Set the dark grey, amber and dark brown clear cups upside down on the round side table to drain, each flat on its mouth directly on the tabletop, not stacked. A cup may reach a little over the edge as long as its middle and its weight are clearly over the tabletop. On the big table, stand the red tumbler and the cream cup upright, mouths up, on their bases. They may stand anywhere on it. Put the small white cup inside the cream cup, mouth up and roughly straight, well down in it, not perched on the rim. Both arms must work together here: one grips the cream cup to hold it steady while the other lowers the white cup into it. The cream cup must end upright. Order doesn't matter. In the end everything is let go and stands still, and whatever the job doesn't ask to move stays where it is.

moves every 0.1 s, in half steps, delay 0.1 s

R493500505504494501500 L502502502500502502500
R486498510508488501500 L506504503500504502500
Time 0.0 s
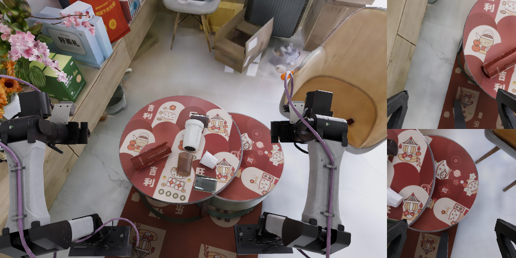C557 R581664352500587549600499501090 L403666351498588548600500504090

R464512509517468507500 L523516509497516506500
R443522506525450510500 L538526514493528509500
R411550485534428515500 L567544522488546512500
R391564474541412520500 L585558529484558514500
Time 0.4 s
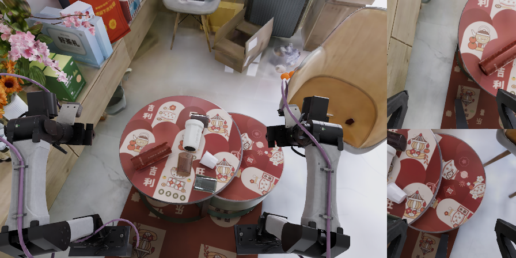C557 R577670351491586551599502514090 L408669352501589546600502494090

R380580466545402521500 L602574533480568515500
R375582469549398523500 L610580535479572517500
R375582473553396524500 L614582533479576517500
R374580475557396525500 L613582531477576517500
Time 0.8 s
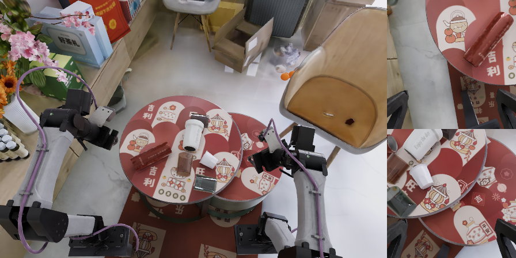C557 R563686343464578551587508549090 L423679356509594534593504463090

R373580473559396525500 L609580530478574515500
R371580471559396527500 L609576530478574515500
R386576467547410527500 L597556531484564510500
R398572465537422526500 L587542529489556508500
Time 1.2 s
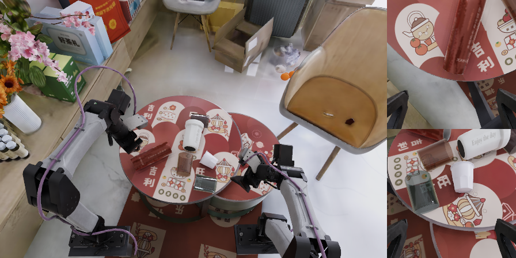C557 R544709335430563534548505588090 L444697360511599512568501426090

R426550469523444522500 L560526519491538505500
R447528474515460518500 L541514512493526503500
R469502489514476516500 L519502505496514499500
R479492493508486513500 L508496499498508500500
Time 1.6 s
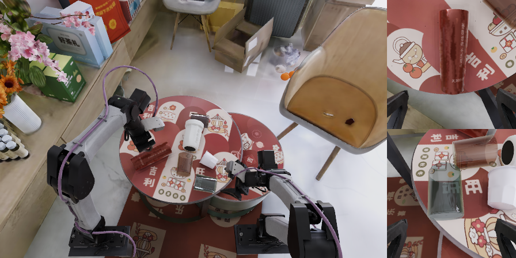C557 R534721330419557517522503597090 L454703364510599506552500415090

R483488489504490511500 L505494495
R486490488502492510500 L505494495
R486492486501492510500 L505494495
R488492484499492510500 L505494495
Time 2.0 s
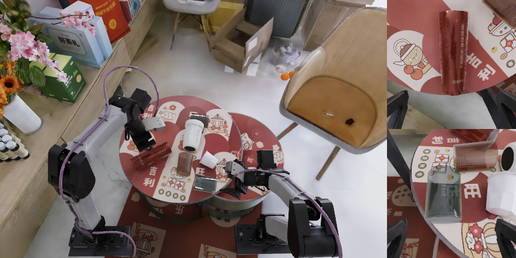C557 R533721331418555517520500598090 L455703365510599506551500414090

R490492486499494508500 L505494495
R494496489497496506500 L503496494
R495500491 L501500494
R499500494 L501504496
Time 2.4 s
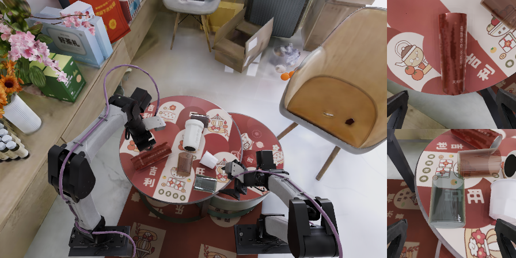C557 R532719330416552515517500599090 L455702364510599507550501413090

R501502496 L500504498
hold
hold
hold
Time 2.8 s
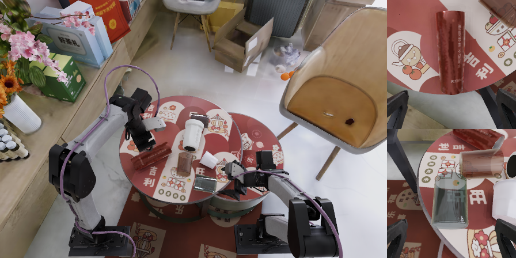C557 R531719329415551514517501599090 L455703364510599505550499413090

hold
R500500512502504498500 L496504501499498504500
R497500522506506499500 L491510503499496510500
R485506534510510499500 L491542503490492525500
R473512545516512500500 L491572505484490542500
R457526544518512503500 L511622518481492548500
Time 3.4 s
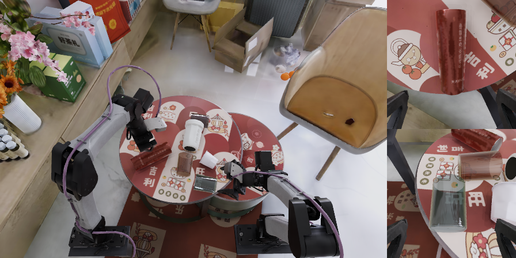C557 R529720330415550515517500599090 L456705364505600502550499413090

R446532551520514503500 L526652530481494548500
R443544542516512502500 L517646523486494536500
R444546538512510500500 L502624514494494527500
R456536538512510500500 L487578506502494516500
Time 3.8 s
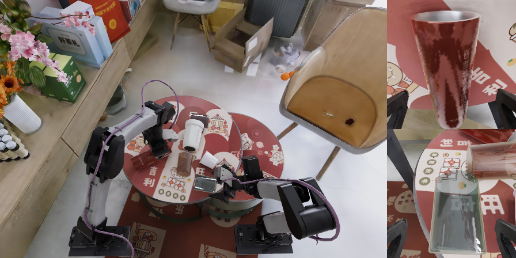C557 R521730328415551511515503599090 L461730366485598488549497413090

R464526537512510500500 L481556503504496511500
R476514537512510500500 L482542499502496510500
R483510530510510499500 L480538497501496510500
R490502529510508499500 L482528495499496510500
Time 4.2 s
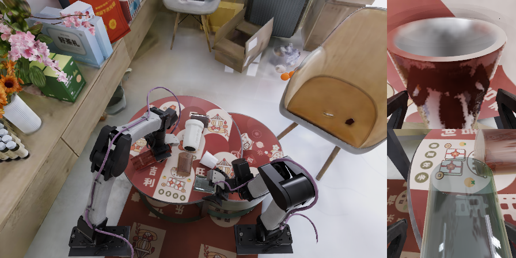C557 R516738328415552510515505599090 L461737366482598488550498413090

R494496527512508502500 L481520495499496508500
R498492526512508500500 L482514495499496508500
R498492524510508499500 L482512495499496508500
R499494520508508499500 L483512493499496508500
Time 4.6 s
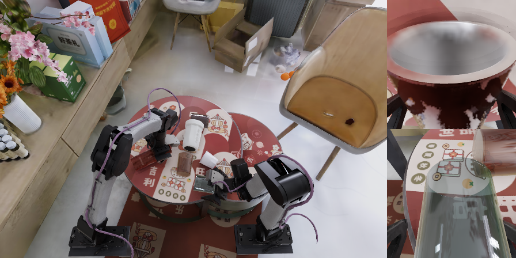C557 R515738329415552511515504599090 L461739367482598488550499413090

R499494520508506499500 L483512493499496508500
R499494518508506499500 L483512493499498508500
R500496512506504499500 L486508496499498506500
R499496508 L492504499
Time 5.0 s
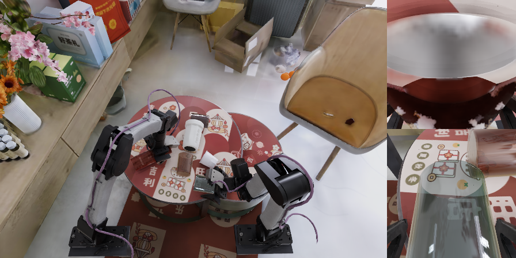C557 R515738331416552514518502598090 L460740366480597487550499414090

R499498504 L496502501
hold
hold
hold
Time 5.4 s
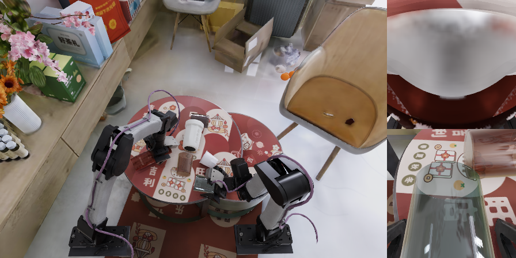C557 R515738332416552516519501598090 L459740366479597488551500414090

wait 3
R500498500500500502460 L500500500500500500460
R500498500500500502460 L500500500500500500460
R500498500500500502460 L500500500500500500460
R500498498500500502460 L500500500500500500460
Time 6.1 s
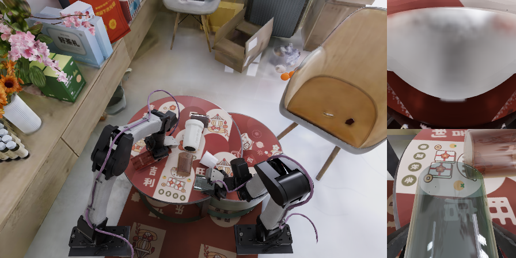C557 R515738332416552516519500598064 L459740366479597488551500414061

R500500498500500500460 L500500500500500500460
R500500500500500500460 L500500500500500500460
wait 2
R503502494494500499490 L499494496498500500490
R506504487490500497490 L498488490496502501490
R516502474479500489490 L507462497499506490490
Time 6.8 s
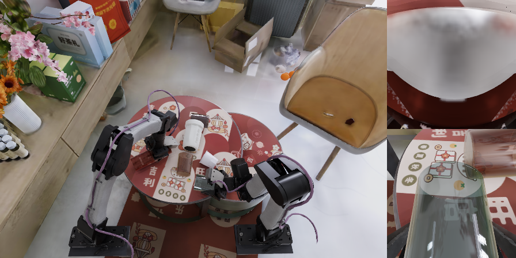C557 R515738332416552516519501598064 L459740366479597488551500414061

R524498461468502483490 L516436502503510478490
R540482465463508474490 L519394509518514450490
R552472473463512466490 L520350517533518426490
R580474482455522451490 L512332516544520407490
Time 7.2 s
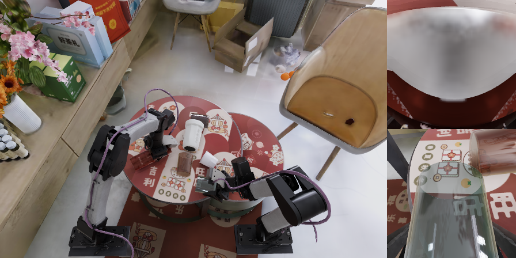C557 R517733329419557512520508598064 L459736365488599488549495413061

R602484479444528439490 L513334522551524398490
R629498479432538427490 L516364516552528396490
R644502481425544420490 L518384513552530396490
R653506480422546416490 L520394513556532395490
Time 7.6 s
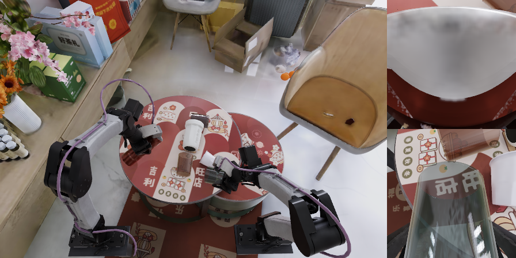C557 R530725335437576514541517590064 L453717365531595506545492411061

R657512481418548413490 L520388515564532394490
R659522475416550413490 L515384518570532393490
R660524473416552413490 L511384518576532394490
R658526473418552413490 L506404517573528404490
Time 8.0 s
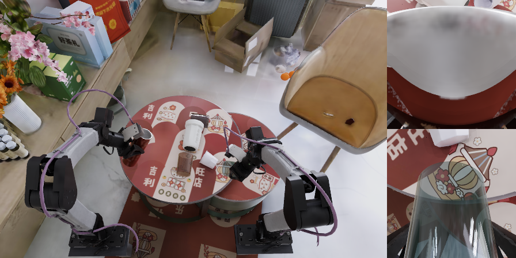C557 R550725341472596498570522568064 L449711364569570519538488408061

R656526473418552415490 L498424512568524413490
R645532477423548422490 L502456510554520437490
R632534483427544431490 L505488509543518456490
R597542486447530450490 L511500506534516473490
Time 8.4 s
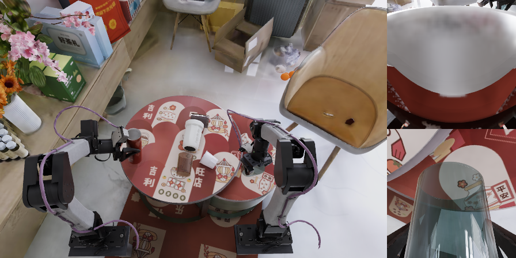C557 R571733345502595469592511539064 L446711365588539528534492406061

R566548490461518466490 L512502504529514480490
R538540473471506479490 L512492504527512484490
R521538471476500486490 L509488505524510485490
R515526468479498491490 L508488503520508487490
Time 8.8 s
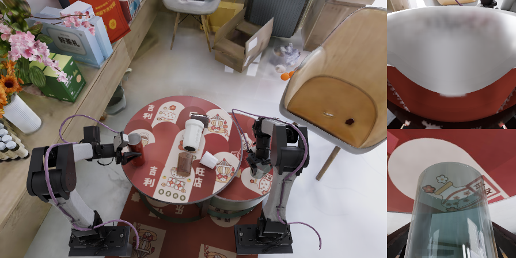C557 R580743347510589455597502526064 L447717365591532527530494405061

R511518465479498493490 L506492501514508490490
R510508463479496493490 L506492499511506494490
R510502463479496495490 L506490499509504495490
R510496463479496495490 L506490499507504497490
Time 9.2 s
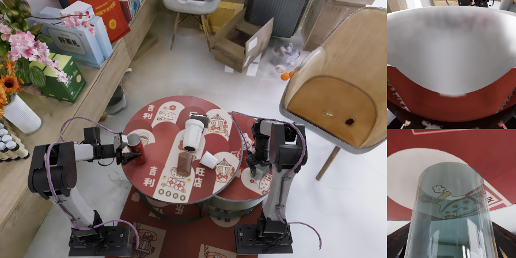C557 R580747348511588454597501525064 L447717365592527527529497404061

R510496463479496495490 L506490499507504497490
R510496463479496495490 L504490501507504497490
R510496463479496495490 L504490501507504497490
R509496465481496495490 L506490501505504497490
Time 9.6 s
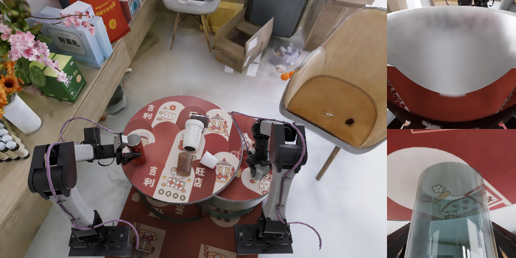C557 R581747347512588453597501525064 L447717365593527527529497404061

R506496471484496498490 L504490501505504497490
R503494478488498498490 L504490501
R500494486494498499490 L502492502
R499494494 L502492502
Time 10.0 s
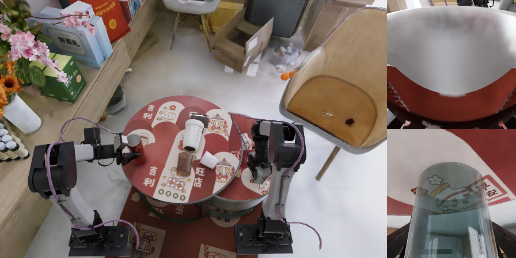C557 R582747344514584448596500526064 L447717364593527527528498404061

R498494498 L502490502
R500494502 L502492502
R499496504 L500492502
R499496504 L500492502
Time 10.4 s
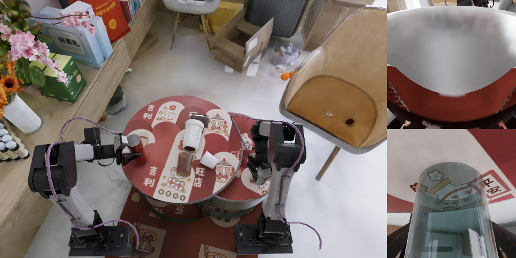C557 R582747342514583446596501526064 L447717364593526526528498404061

R499496504 L502492502
R499496504 L502494500
R499496504 L502494500
R499496504 L500494500
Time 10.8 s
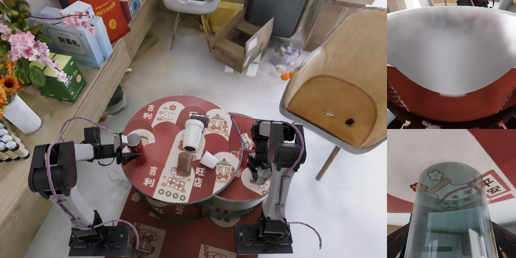C557 R582747342514583446596501526064 L447717365593526526528498404061

R499496504 L500496500
R499496504
R499496504
R499498504
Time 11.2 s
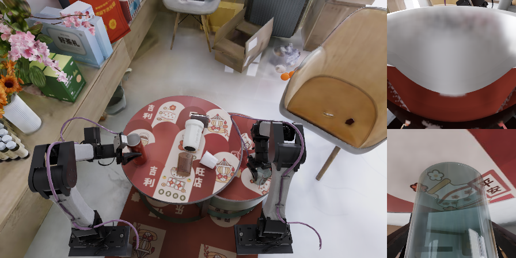C557 R582747342514583446596501526064 L447717365593525526527498404061

hold
hold
hold
hold
R500500502500500502526 L500498502502500500529
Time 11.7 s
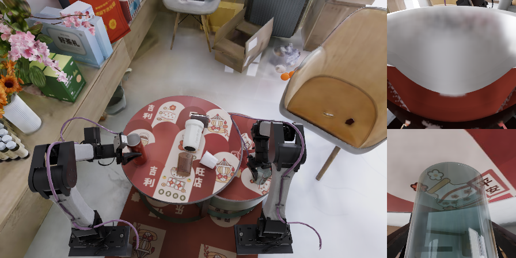C557 R582746343514583447596500526064 L447717365593525526527498404061

R500500502500500502526 L500498500502500500529
R500500502500500500523 L500498502502498500525
L498504500
L498506500
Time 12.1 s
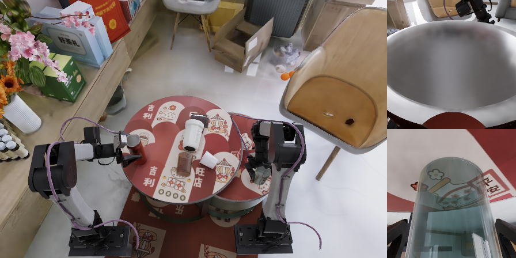C557 R582746343514583447596501527088 L447715365594523526527500404089

L499508496
L501512494495498503500
L499512496495498503500
L498510498
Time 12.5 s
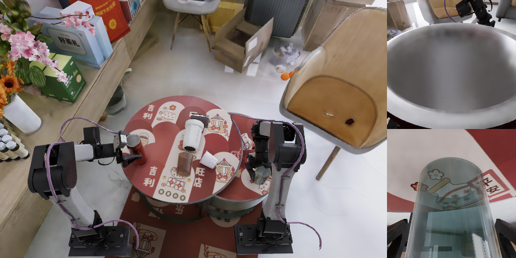C557 R582746343514584447596501527088 L447715365594523526527500404089

R497490493496502501500 L499508496495500503500
R496482487492502501500 L497506491493500503500
R493450495488502500500 L494494485490500502500
R489420504488502500500 L489482480488500502500
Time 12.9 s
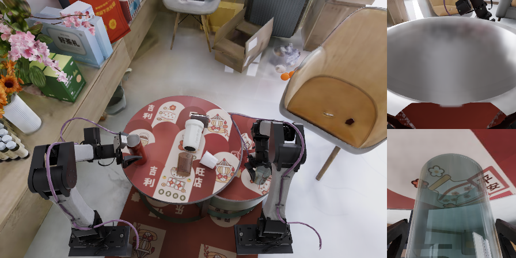C557 R582745342514582445596501527088 L447716364593525526527497404089

R485410530500504500500 L474456486485492504500
R482412542510506501500 L456436496481484507500
R455434544532514503500 L441418501474466514500
R431458542550520503500 L435410504467452521500
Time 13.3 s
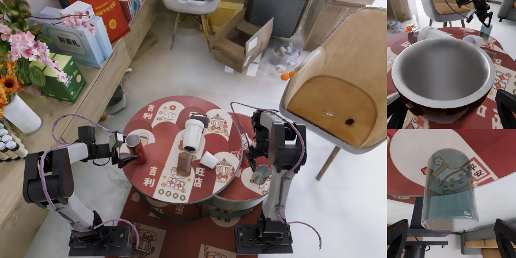C557 R580733350515585449596499527088 L443709362591528529532493406089

R387470528574528505500 L438422495458438526500
R359480524596532506500 L441438491451428527500
R343488511606534508500 L441462487447422529500
R340490513612534511500 L437478489447416529500
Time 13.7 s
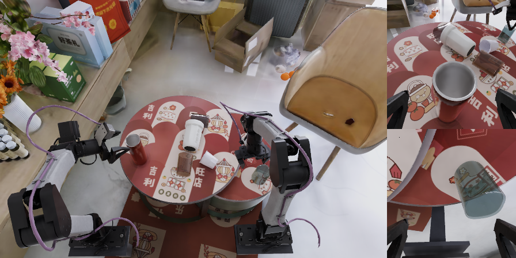C557 R564725348513597479598491520088 L435694361575545548558489419089

R351494522609534514500 L439486491451418527500
R362494528605534516500 L445486492457424528500
R373488536603538517500 L452486495466436523500
R377480538604538520500 L460486498475448521500
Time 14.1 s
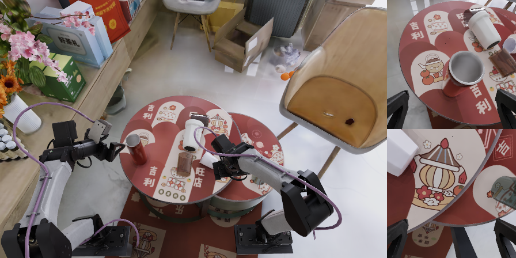C557 R540724340511596524598486512088 L429690358549564559584485447089

R378470534610540522500 L469490502482464515500
R376462530615542527500 L479488505488476510500
R368472515616536523500 L485488508495484507500
R363478500616530521500 L489490508499490506500
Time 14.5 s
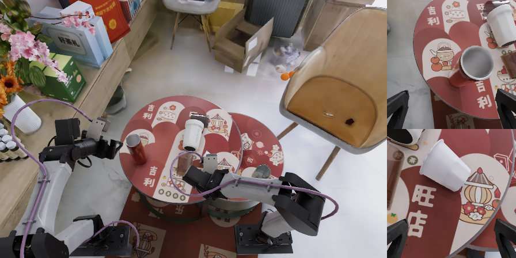C557 R520723338510576564599486501088 L426689357535573559592487463089

R361478498602522521500 L493490509501494504500
R369478499587514525500 L495488509
R406478506567512524500 L495488509
R440484507550510516500 L497486510
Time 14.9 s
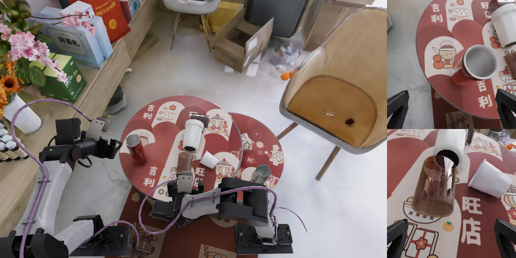C557 R496725333510545589599491493088 L425689357532574559593487466089

R474488508535508509500 L497486510
R493490509523504506500 L499490508
R503494509518502503500 L497496504
R503500507514502502500 L500502502
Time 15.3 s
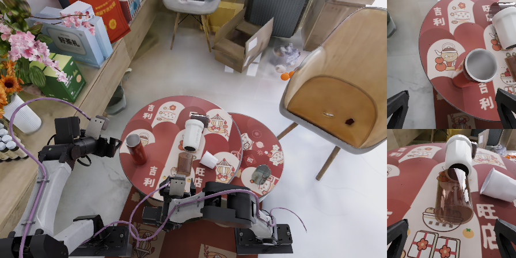C557 R491723334511533594599497489088 L425687358531573561593489466089

R503502507512502502500
R503504507512502502500
R501506504508500501500
R502508502
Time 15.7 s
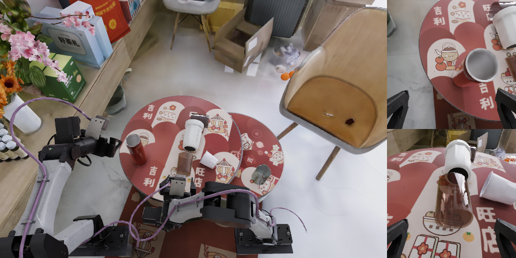C557 R491723334512530595599498488088 L425688358531574560593489466089

R500504502
hold
hold
hold
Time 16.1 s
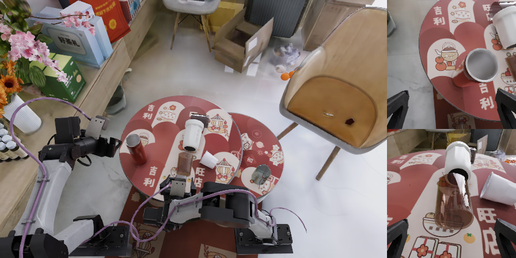C557 R491723334511528595599500488088 L425688358531574560593489466089

hold
hold
hold
R496502501
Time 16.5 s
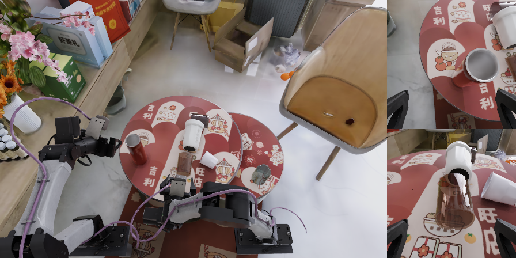C557 R491723334511528595599500488088 L425688358531574560593489466089

R491504505500498502500
R485506516499496504500
R482504528501494508500
R486504540501494510500
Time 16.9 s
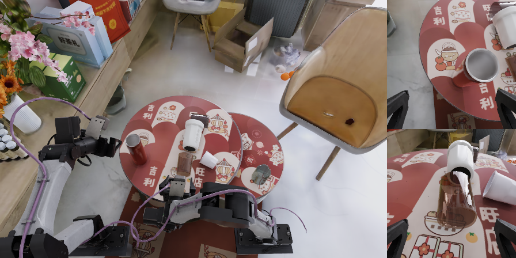C557 R490725335510528596600499490088 L425688358531574560593489466089

R490500555500494514500
R490504565500494516500
R485508571499494518500
R480512568499494520500
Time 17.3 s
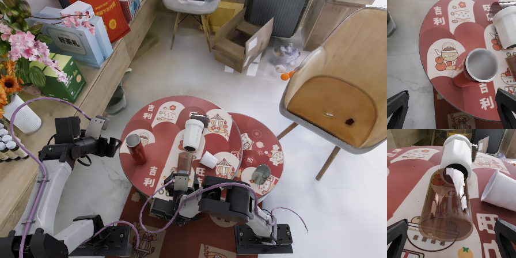C557 R494730341511527596599494490088 L425688358531574560593489466089

R480522564500494516500
R483532548497494510500
R485532536497494508500
R482518526497494510500
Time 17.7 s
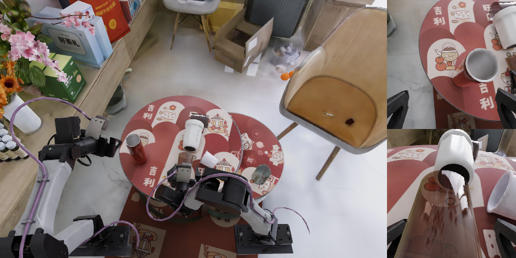C557 R497735352512527595599496488088 L425688358531574560593489466089

R483508520498494512500
R482504511496494512500
R483502508497494510500
R485502506497496510500
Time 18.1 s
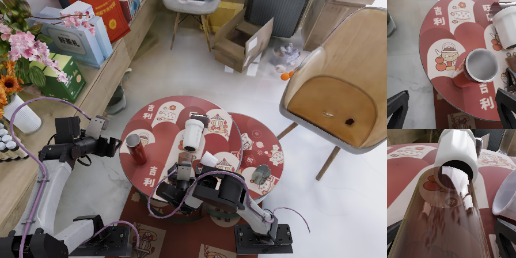C557 R496737354512528595599496489088 L425688358531573561593489466089

R485502504497496510500
R485502504497496510500
R485502504497496510500
R487500504499496510500
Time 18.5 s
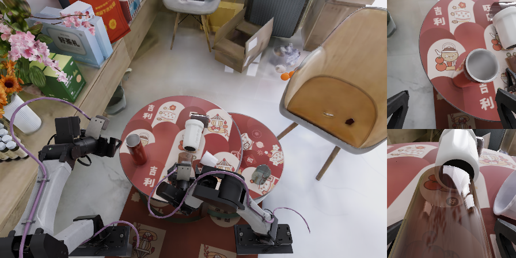C557 R496737354511528595599496490088 L425688358531573561593489466089

R489498504499498508500
R491498503
R496498501
R496498501
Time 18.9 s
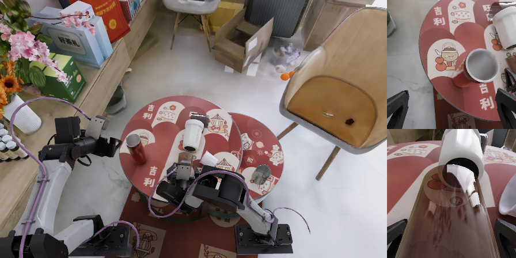C557 R495737355509530595600499491088 L425688358531573561593489466089

R498498502
hold
hold
hold
